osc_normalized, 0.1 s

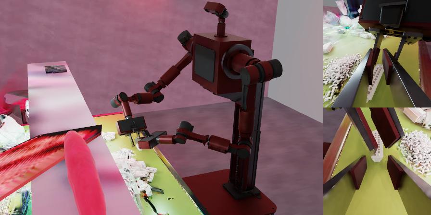R 470 -35 17, -8 64 -76, 99 13 0, 35. L 468 -14 50, 54 -80 -27, -83 -56 1, 14. Camera 952 1673 878, -33 -88 -34, -94 35 0

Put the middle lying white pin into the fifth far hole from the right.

[0.006, -0.038, -0.001, 0.000, 0.000, 0.000, 0.21, 0.009, -0.009, 0.006, 0.075, 0.046, -0.039, 0.70]
